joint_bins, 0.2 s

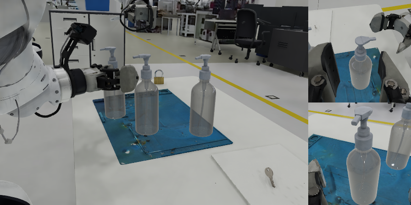R joints -23 -44 -32 -113 3 55 -68, 362 -88 188, 94 35 1, 35 -94 1, 101. L joints -19 -61 43 -62 44 -51 64, 451 46 303, -19 -97 -17, -98 18 3, 51. Camera 234 -711 355, 29 89 -36, 95 -31 0

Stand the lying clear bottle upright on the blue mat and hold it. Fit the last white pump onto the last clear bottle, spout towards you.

138 137 123 108 128 136 131 213 122 122 144 128 122 133 137 109
